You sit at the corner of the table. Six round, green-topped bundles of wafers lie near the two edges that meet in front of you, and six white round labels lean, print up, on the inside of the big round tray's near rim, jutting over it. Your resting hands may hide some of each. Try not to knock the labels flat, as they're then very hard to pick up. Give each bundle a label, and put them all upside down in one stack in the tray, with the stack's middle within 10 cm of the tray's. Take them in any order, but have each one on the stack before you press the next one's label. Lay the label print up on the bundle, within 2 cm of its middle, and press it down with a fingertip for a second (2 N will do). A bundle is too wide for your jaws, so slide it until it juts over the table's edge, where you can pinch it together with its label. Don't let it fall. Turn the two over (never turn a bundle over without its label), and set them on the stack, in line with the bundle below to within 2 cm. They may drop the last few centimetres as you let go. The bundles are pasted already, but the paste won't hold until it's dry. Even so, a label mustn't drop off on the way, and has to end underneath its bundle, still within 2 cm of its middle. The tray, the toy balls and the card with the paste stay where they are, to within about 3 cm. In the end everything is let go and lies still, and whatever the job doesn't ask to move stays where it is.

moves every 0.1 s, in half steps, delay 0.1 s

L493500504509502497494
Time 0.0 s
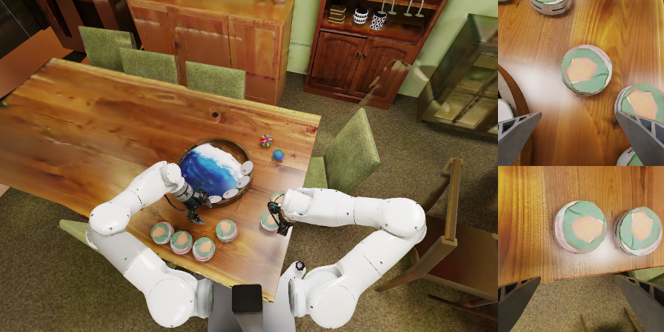C556 R536783368495598519539485591082e603673322 L450788380545588481477491403082e394686325

L487502511518504492494
L471502520535506486482
L462504530549508483485
L453504535556508483476
L450504538556508485482
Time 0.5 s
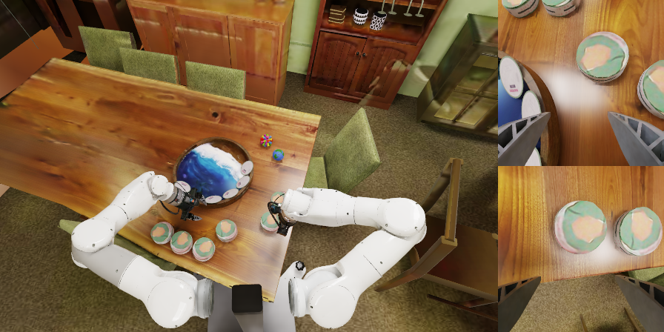C556 R536783368495598519539485591082e603673322 L442789387555583509471529409054e386690313

L443506545557504487476
L438510549556502489484
L435512550553500495486
L432510555552498497492
L448508539539496497500
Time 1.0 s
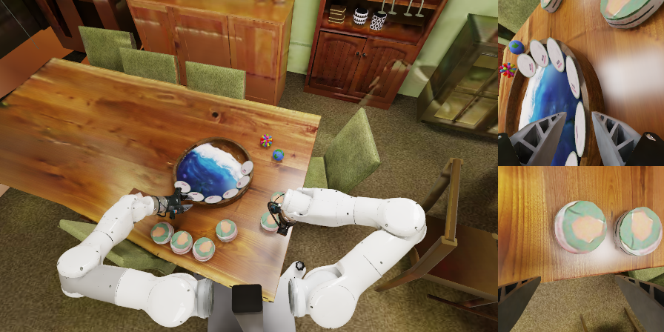C556 R536783368495598519539485591082e603673322 L428789402562563547472574438025e380697299

L462510524527496499500
L480506511513498500500
L492506501
hold
hold
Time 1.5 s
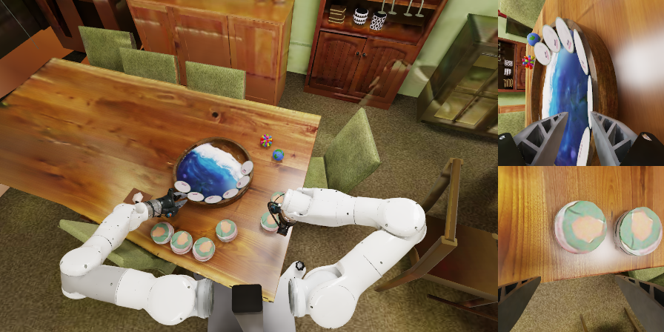C556 R536783368495598519539485591082e603673322 L423790405561557555474580447024e380699300

L504508501
L506516500
L511526502
L512532504
L515528507500502500492
L515522512500500500492
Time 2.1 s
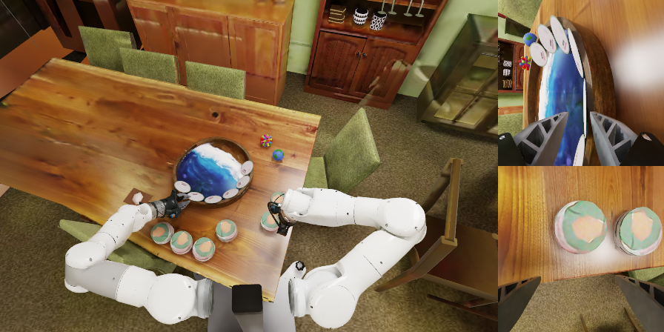C556 R536783368495598519539485591082e603673322 L426796406562556555473581447021e381700304

L510514511498500501493
L506508504
L501504502500500500484
L500502500500498500485
hold
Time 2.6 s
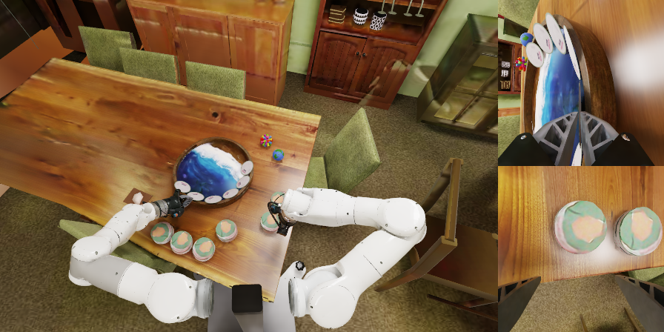C556 R536783368495598519539485591082e603673322 L427798408561557555473580446000e382700308

L500498500
L498492501
L500486500
L498468488505494502500
L494452477508486504500
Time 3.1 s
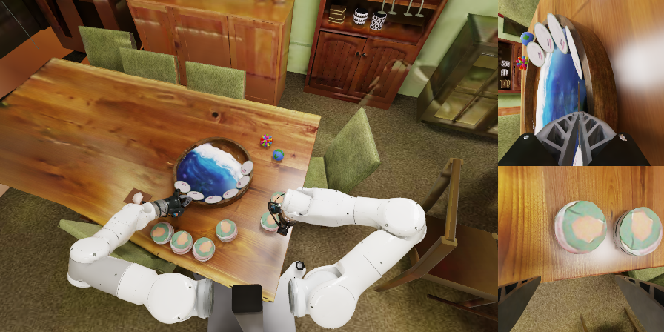C556 R536783368495598519539485591082e603673322 L427795407559557557473581447000e382701298

L489446436511472507500
L487444407516464509500
L497456379516466505500
L497462374516468505500
L495484367512472504500
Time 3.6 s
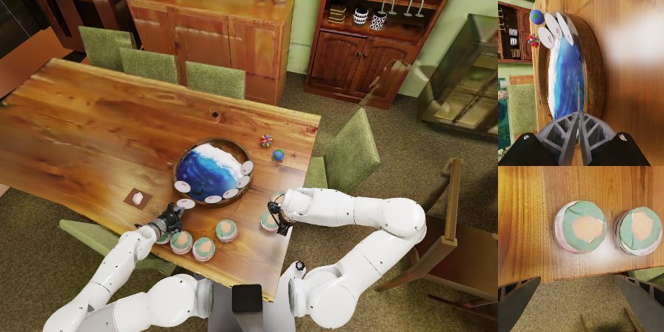C556 R536783368495598519539485591082e603673322 L421784383534553578481585451000e385707257

L496494366510480503500
L493514374504484501500
L495530379501488497500
L497532412501492497500
L497530442
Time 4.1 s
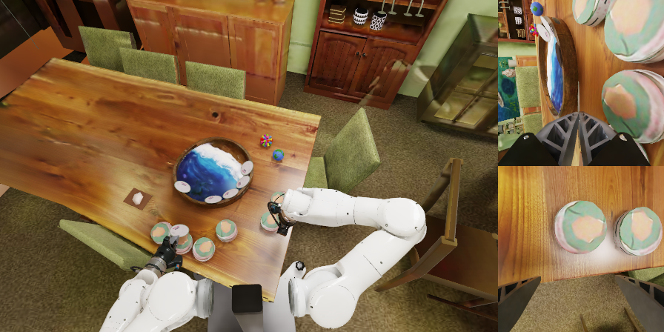C556 R536783368495598519539485591082e603673322 L420788353524549584487587453000e402702228

L497516473
L499508490
hold
hold
L500506500
L500512500
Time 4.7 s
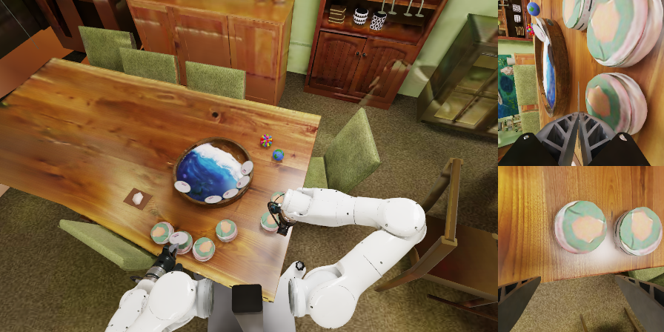C556 R536783368495598519539485591082e603673322 L419791349523549584487587453000e404701226

L501518502
L501522502
L501518502
L501510502
L501504502500500500515
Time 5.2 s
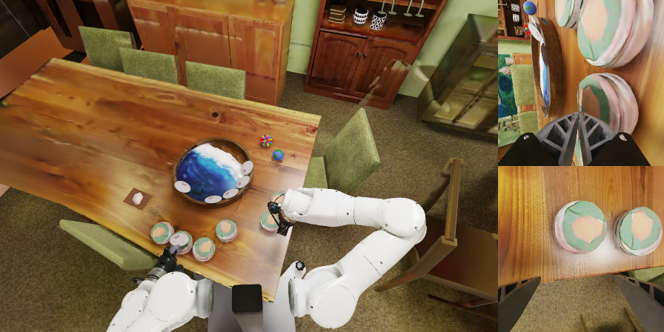C556 R536783368495598519539485591082e603673322 L419795349523549584487587453000e403703228

L501500502500500500515
L501500502500500500510
hold
hold
hold
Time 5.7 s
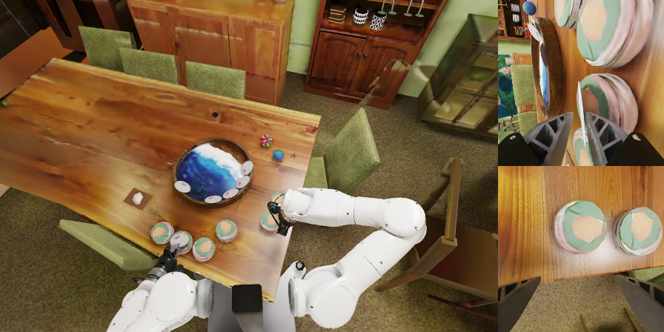C556 R536783368495598519539485591082e603673322 L419795349523549584487587453014e403703227

L500496494
L499492485
L494486477
L490482472
L493490486495504504500
L497500503489510506500
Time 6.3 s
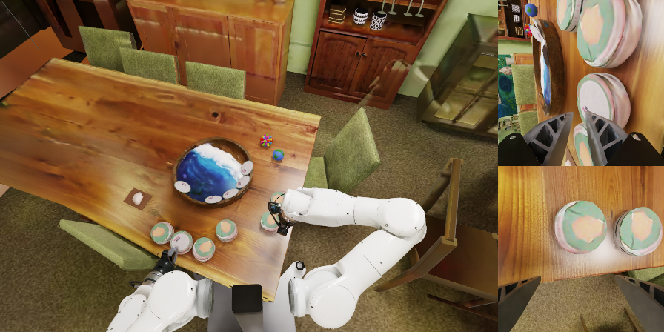C556 R536783368495598519539485591082e603673322 L418793345524552582485585450014e401699229

L500516532482520508494
L500530551477528512494
L500534555479528512495
L499538547480524509500
L497532528487516506495
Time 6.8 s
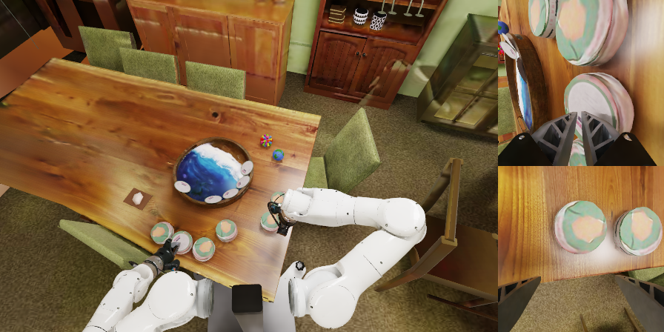C556 R536783368495598519539485591082e603673322 L419801354535568565469573440003e392700240

L497520516495508504500
L498518501
L499514498
L498512494
L497512491
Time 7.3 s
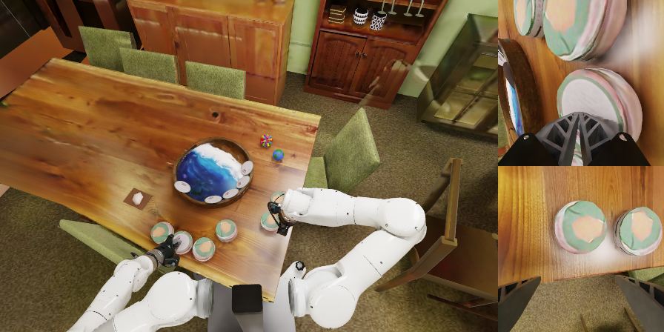C556 R536783368495598519539485591082e603673322 L419803357536569563466573440000e387702247

L497512491
L497512491
L497512491
L497512491
L497512491
L497512491
L497512491
L497512491
L497512491
L497512491
L497512491
L497512491
L497512491
L495504491497502503514
L495498491498502505505
L495488498496514518505
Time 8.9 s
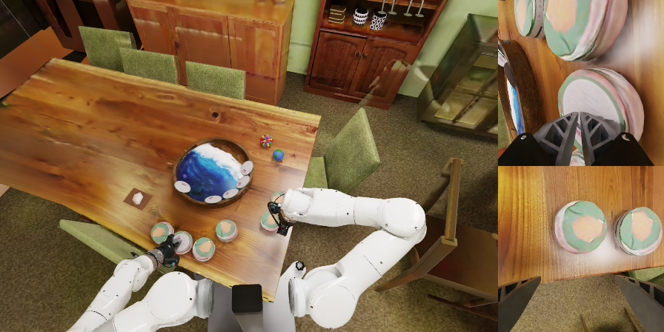C556 R536783368495598519539485591082e603673322 L419803357536569563464572441005e386702248

L496480506495524534500
L501470527495540546515
L508470535493552553513
L507474546491558554518
L510480549486560551512
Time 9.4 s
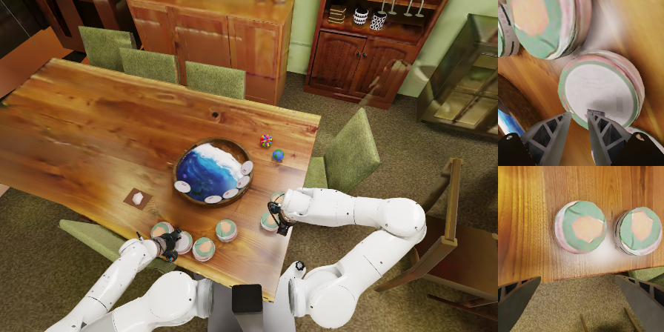C556 R536783368495598519539485591082e603673322 L419799361523587544420543458023e383700259

L509488552483562548515
L508496548479564545510
L504514537477556537507
L503526528479548531500
L501540515485530518500
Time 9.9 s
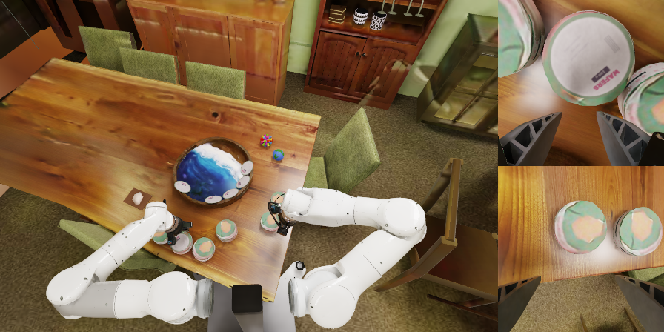C556 R536783368495598519539485591082e603673322 L421801370504599517400503505039e378701288

L498548507492514509500
L496542489495506504500
L499528484
L495514472
L495504460
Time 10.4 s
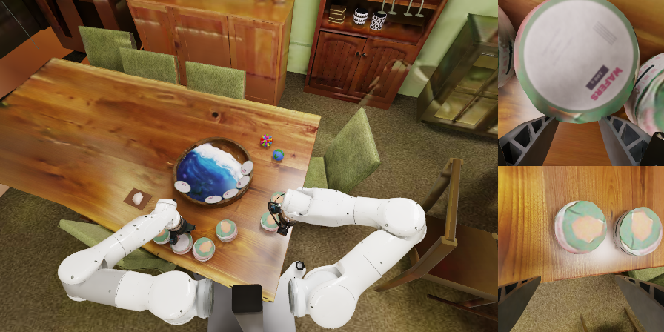C556 R536783368495598519539485591082e603673322 L420809368501599513401500512039e379702295

L495498449
L494498439
L493498437
L493498435
L495500441
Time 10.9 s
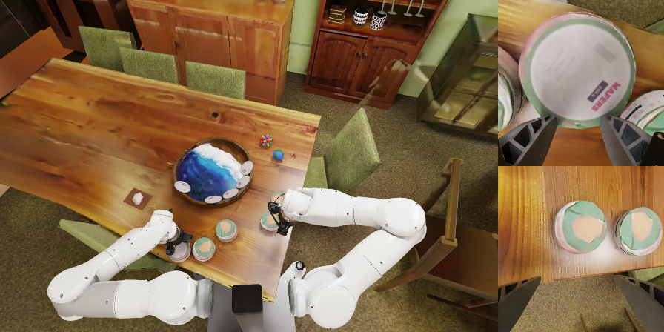C556 R536783368495598519539485591082e603673322 L418807356501599514401499512040e378701284

L497502448
L499504460
L500504470
L500502487
L501500496
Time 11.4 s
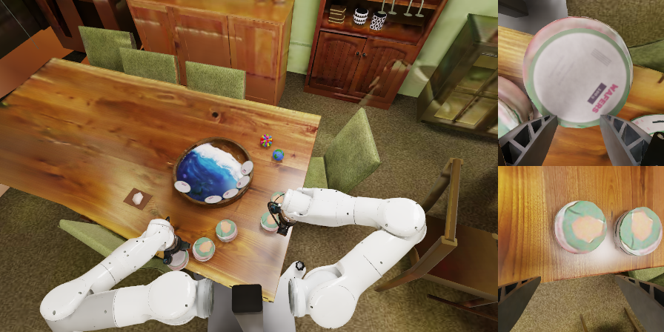C556 R536783368495598519539485591082e603673322 L418806349501599514401499511040e378701276

L503488503
L503476509
L503472514
L501474510
L498484501507492496505
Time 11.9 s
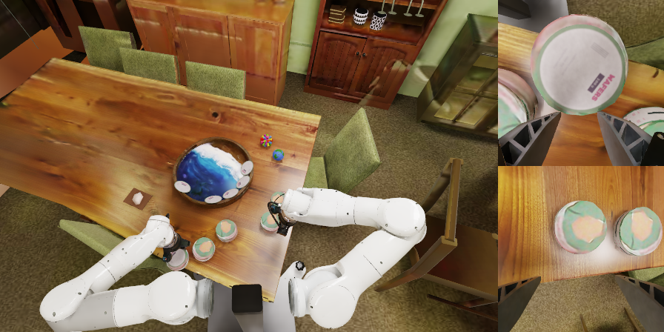C556 R536783368495598519539485591082e603673322 L418802351501599513401500512040e379700272

L496492495516482490505
L495496480527466480507
L496496470536454471500
L491496455539448459507e575468337
L491492448539448453505e593462352
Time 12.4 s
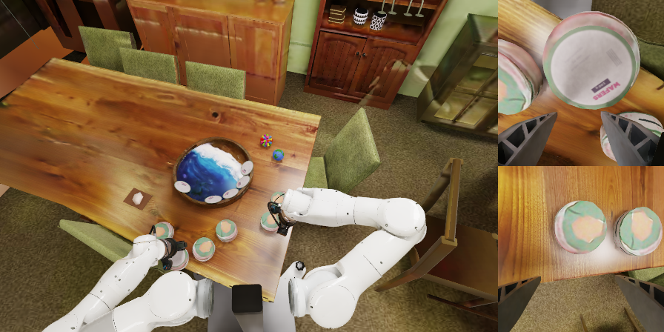C556 R536783368495598519539485591082e603673322 L417799348515589544405524482050e388698248

L482490441536450450507
L482490436534454444505
L475494428532458440508
L474496424531460437506
L472508423531466435508
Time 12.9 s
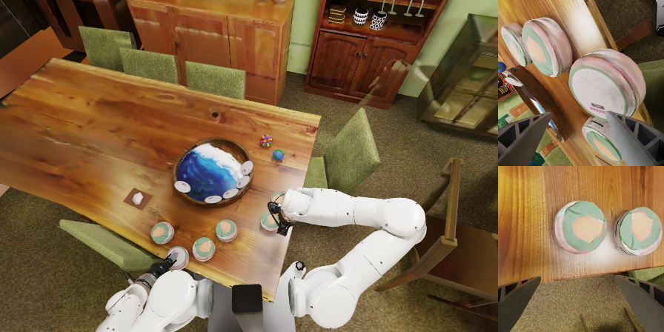C556 R536783368495598519539485591082e603673322 L414794334530555578444576468061e407698225

L471518421532474432506
L479552438528482440500e478602522
L486582460523488450500e476630542
L501576483514496468500
L502564495507498485500
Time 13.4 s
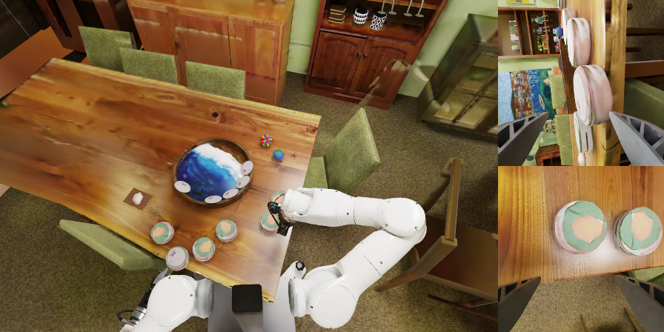C556 R536783368495598519539485591082e603673322 L410805322536516592492599485066e407718227

L502532499504500494500
L501512497
hold
hold
hold
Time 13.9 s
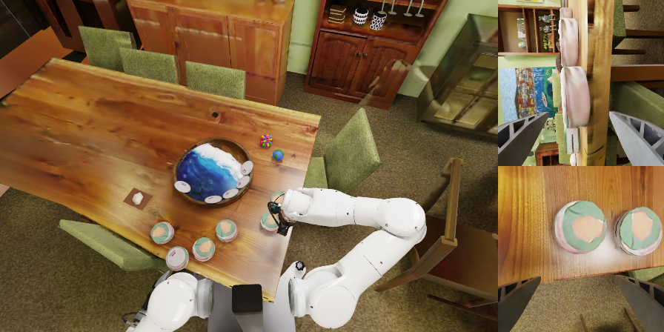C556 R536783368495598519539485591082e603673322 L410809322536514592495599487066e407726230

L503500508
L505500515
L510498530500500500496
L512498540
L512496540500498500489
L510496535500498500490
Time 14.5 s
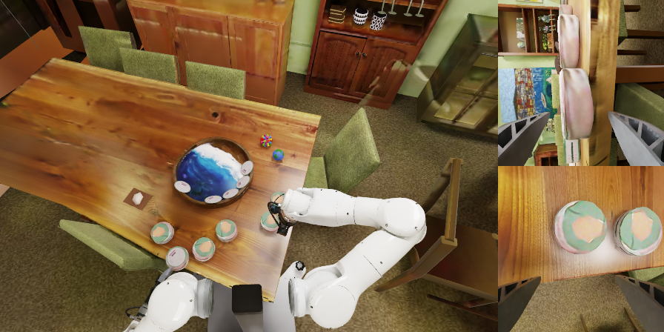C556 R536783368495598519539485591082e603673322 L413809329536515592495599486059e408727230

L506496523502500499491
L503498514502500499495
L500500506500500500460
L499500503498500501460
L499498503500500500463
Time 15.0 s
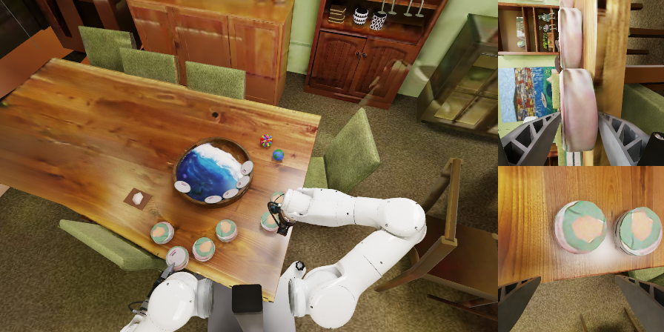C556 R536783368495598519539485591082e603673322 L414809332536514592495599487037e408728231

L498498501500500500463
L498500501500500500463
L498492501
L500484500
L503468508498498494490
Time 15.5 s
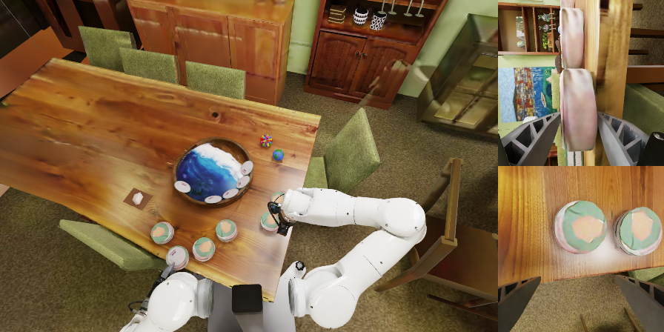C556 R536783368495598519539485591082e603673322 L414808332536514592495599487036e407726230

L503456516494496487465
L511442538485488469466
L517436556479482452466
L527432573477478440490e485456499
L528438583475476434490e474460509
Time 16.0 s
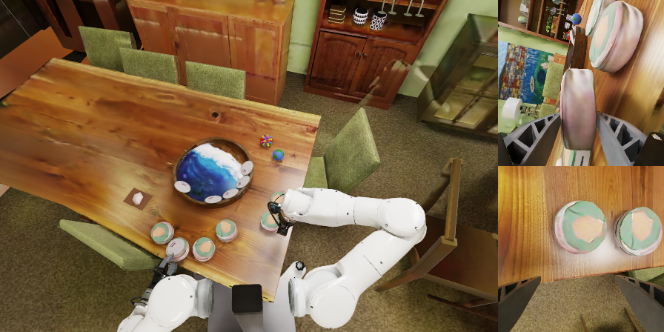C556 R536783368495598519539485591082e603673322 L416796343528520594531591472035e406717228

L540442592477476432490
L539448596479474433490
L544452603481474432490
L544456610483474432490
L550460614487474431490
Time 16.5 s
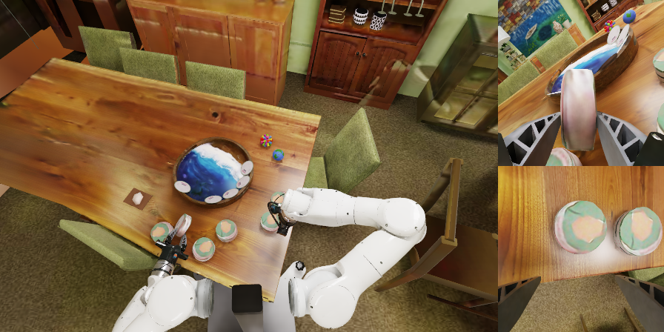C556 R536783368495598519539485591082e603673322 L423785368516526595585546473034e400720235

L551466618487472431490
L552472622489472430490
L550476622491472429490
L548486623491470431490
L546492624492470433490
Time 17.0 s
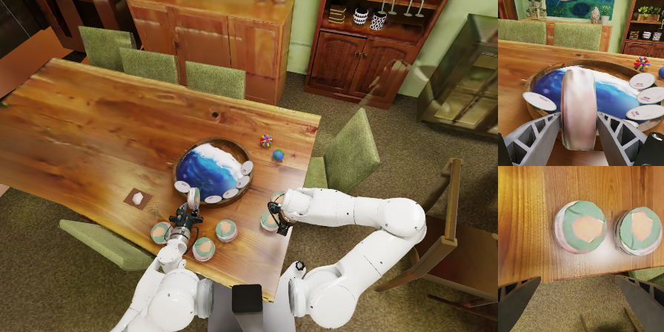C556 R536783368495598519539485591082e603673322 L434781400507530595598482499034e404745255

L548498623493470430490
L545502624495470430490
L544510622497470429490e603566617
L541516621497468429490e605544614
L539526614496470427490
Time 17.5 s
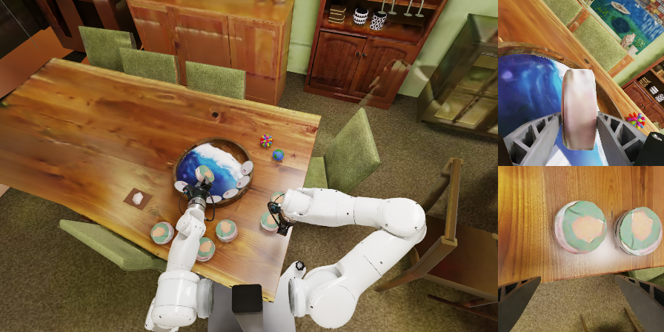C556 R536783368495598519539485591082e603673322 L444783432500533594564427525034e428767283

L539528607498470427490
L525532591498470431490
L523532579499474435490
L512526553501480453490
L509518533500486468490
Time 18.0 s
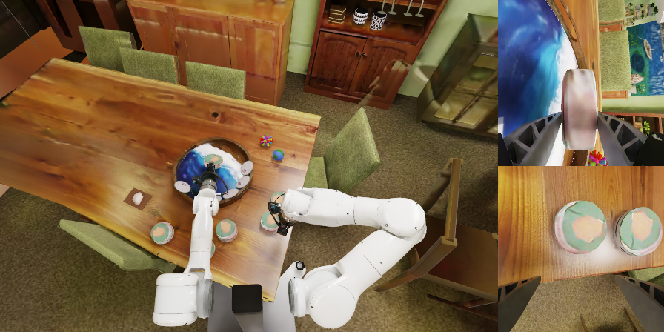C556 R536783368495598519539485591082e603673322 L451791454497535593503407535034e450768303

L503508516501492485490
L502494506
L501494502
L501494502
L501494502
L501494502
L501494502
L501496502
hold
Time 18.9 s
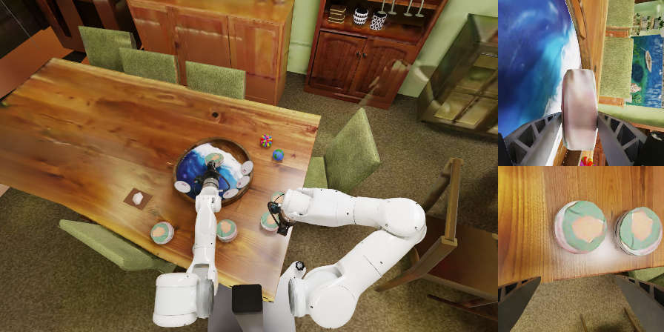C556 R536783368495598519539485591082e603673322 L452792455496535594499406535034e453767305

hold
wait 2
L499504498
L499508498
L501518496
L502524493
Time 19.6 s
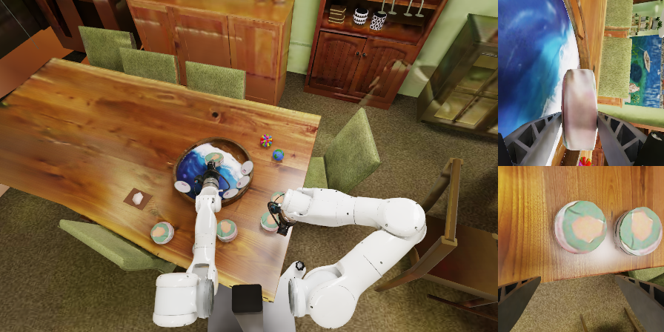C556 R536783368495598519539485591082e603673322 L452792455496534594499406534034e453767305

L501524496
L501522496
L501516497498502501535
L499512498498500501535
L499508498498500501529
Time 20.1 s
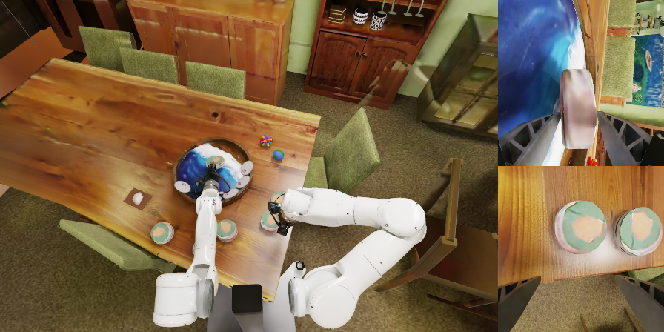C556 R536783368495598519539485591082e603673322 L452795455496534594499406534060e453768305

L499506498497500499509
L501506497
L501504497
L501504497
L501504497
L501504497
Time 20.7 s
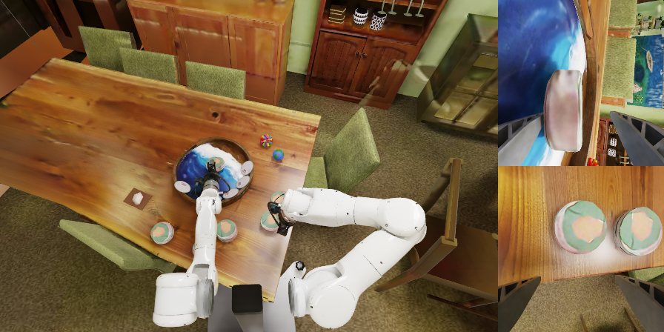C556 R536783368495598519539485591082e603673322 L452796455496535594499406535068e453768305

hold
hold
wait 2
L501500496
L501500489
L501500478
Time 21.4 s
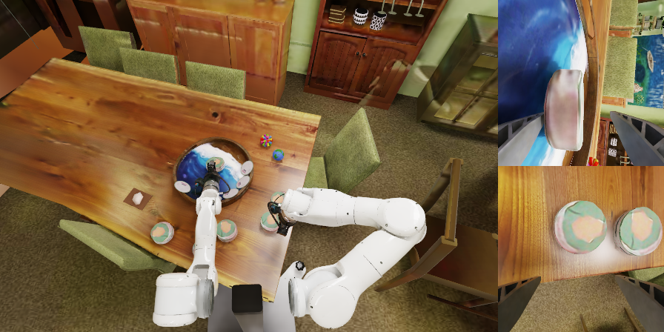C556 R536783368495598519539485591082e603673322 L452796453496535593498406535068e453768303

L502500470
L498490463501502502500
L494476458501502504500
L467452452500506513489
L446436447499510522489
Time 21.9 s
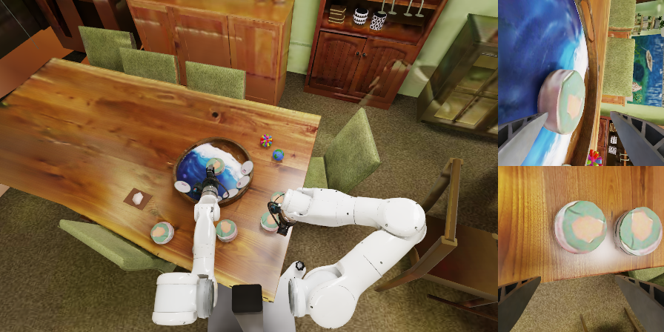C556 R536783368495598519539485591082e603673322 L450792443498536593503407536064e449770294

L409436444499512528477
L395452441498518532482
L377486438494520532477
L377512438490524527485
L380530440488530521489
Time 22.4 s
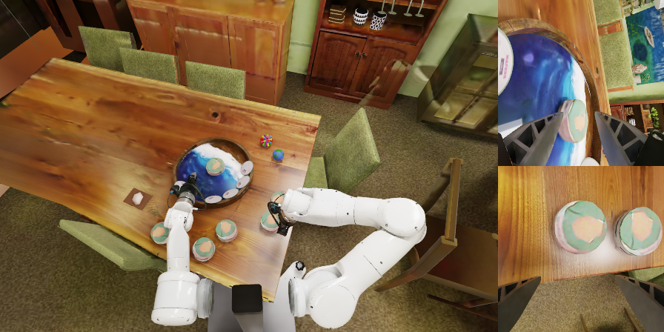C556 R536783368495598519539485591082e603673322 L426785427507540591533413536028e429768283

L383536443487532517495e383448472
L405532458489524510500e409452487
L433520472491516505500
L470510487494508502500
L484504497
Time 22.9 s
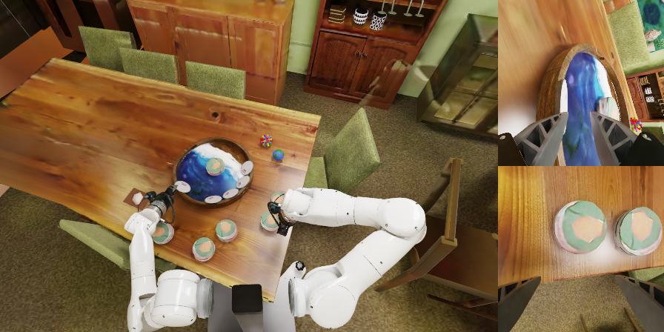C556 R536783368495598519539485591082e603673322 L407790418521549585547419535024e410759279

hold
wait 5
L501508502
L499514504
L498522513
L498528520
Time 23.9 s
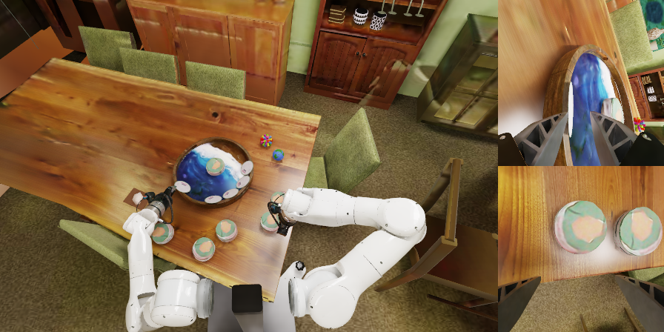C556 R536783368495598519539485591082e603673322 L406793419521549585548419535024e409759280

L503526520500500500492e491494518
L505520520500500500492e491494518
L505512515500500500493
L503508509
L502502506500500500484
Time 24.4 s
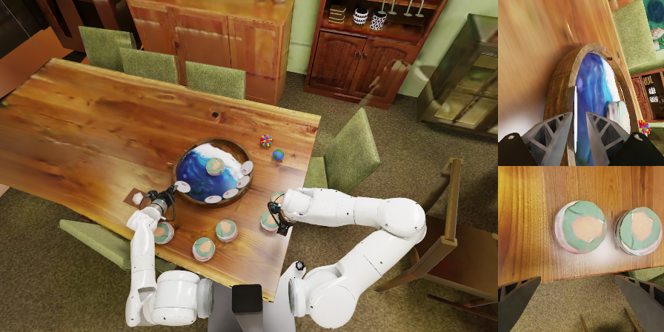C556 R536783368495598519539485591082e603673322 L407797423521549585548419535014e408758283

L501500502500500500486
hold
hold
L500496500
L498492501
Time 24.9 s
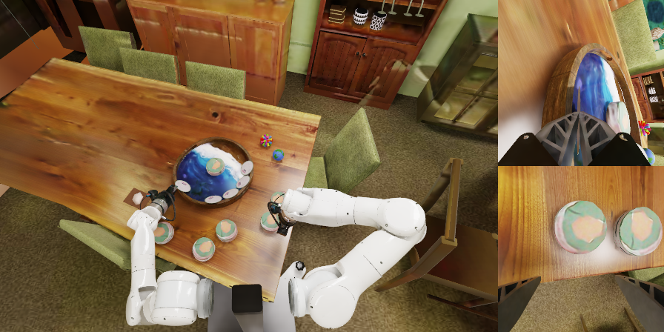C556 R536783368495598519539485591082e603673322 L407797424521549584548419535000e408758283

L503472490499502498500
L508456480497504499500
L516446448496508495500
L527446419493512492500
L531454399490512491500e463458416
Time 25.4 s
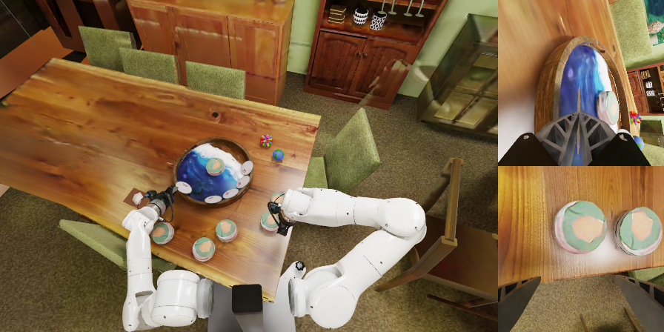C556 R536783368495598519539485591082e603673322 L412788413529552580546419536000e406755275

L537456390492512490500e457444405
L540472381491514492500
L541476380491514492500
L542482382490510491500e501444403
L544488381491508492500e504432401
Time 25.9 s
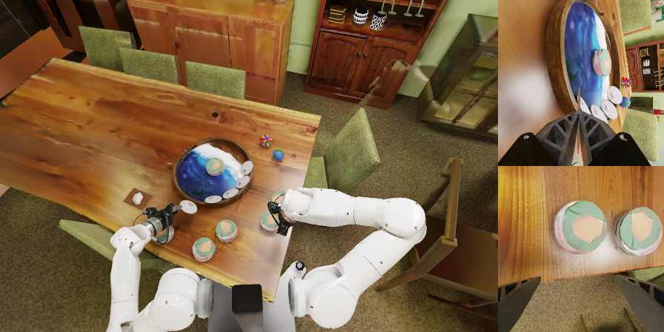C556 R536783368495598519539485591082e603673322 L423781382543555572542418538000e403744252

L548502382491510492500
L549508384493510492500
L544522394493506492500e533440423
L544532405493506492500e520430436
L535534429492506494500
